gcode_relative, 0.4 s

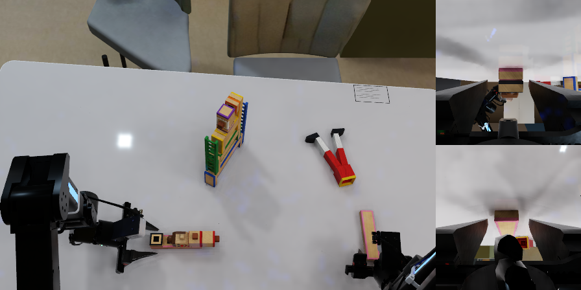R 271 -408 17, 70 -5 -71, 8 100 1, 60. L 319 130 24, -3 -86 -51, 100 -3 -1, 59. Camera 6 -11 1023, 50 -2 -86, -4 -100 1

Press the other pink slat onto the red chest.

T1 G91 G1 X0.3 Y-1.2 Z0.0 A0.0 B-0.1 C0.4 S20.4
T2 G91 G1 X-0.2 Y-3.5 Z-6.1 A-0.3 B-0.2 C-0.2 S19.3
